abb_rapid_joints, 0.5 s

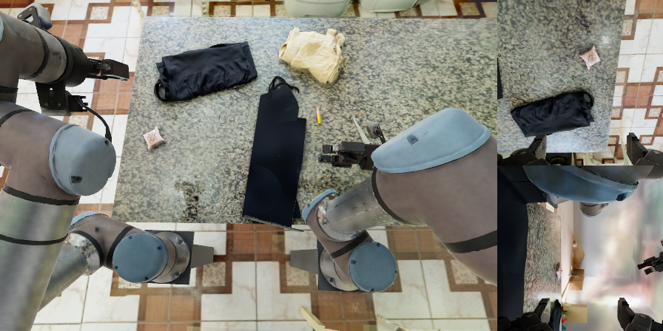R joints 36 -87 135 -56 -50 -85, 302 -181 179, 8 99 -10, 1 10 100, 75. L joints 72 -126 112 -101 -81 -16, 374 344 420, 46 1 -89, -1 100 0, 87. Camera 23 18 920, 30 1 -95, 4 -100 0
T_ROB_R: MoveAbsJ [35.7,-86.8,135.2,-55.6,-50.4,-85.0], vmax, fine, tool0;
T_ROB_R: g_MoveTo 75.2;
T_ROB_L: MoveAbsJ [72.2,-126.0,111.7,-101.5,-81.3,-16.0], vmax, fine, tool0;
T_ROB_L: g_MoveTo 87.2;

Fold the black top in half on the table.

T_ROB_R: MoveAbsJ [30.8,-97.2,126.6,-46.0,-56.4,-79.9], vmax, fine, tool0;
T_ROB_R: g_MoveTo 87.6;
